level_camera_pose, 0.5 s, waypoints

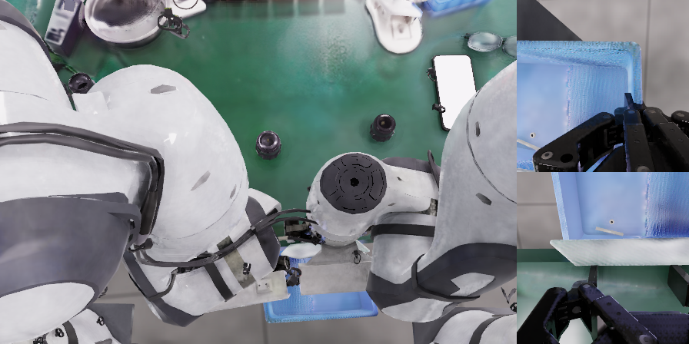R 86 857 189, -1 100 5, -100 0 -9, 69. L -16 921 103, 26 90 -34, -96 22 -16, 3. Camera 863, -3 94 34, 100 3 0
R521714297499600505400500491069 L496730276526590466404522484003

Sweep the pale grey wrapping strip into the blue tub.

R522712296500600505400500491069 L496730276526590466404522484000
